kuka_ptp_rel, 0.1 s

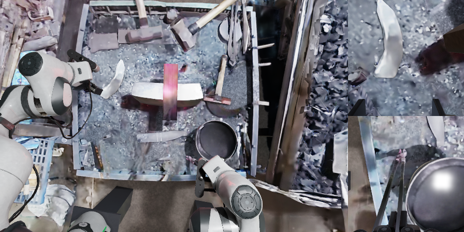R joints 12 -20 3 -154 2 135 -80, 384 -193 338, 2 2 -100, 100 6 2, 8. L joints 5 24 3 -109 -7 135 33, 641 373 285, 7 -7 -100, -35 -94 4, 78. Camera 506 -10 1160, 8 1 -100, 17 -99 0

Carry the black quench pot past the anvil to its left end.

R: PTP_REL {A1 0.32, A2 1.60, A3 0.44, A4 -0.30, A5 0.06, A6 2.15, A7 0.67}
R: GRIP(0.1)
L: PTP_REL {A1 0.04, A2 0.11, A3 -0.09, A4 0.10, A5 -0.15, A6 0.18, A7 0.17}
L: GRIP(78.1)
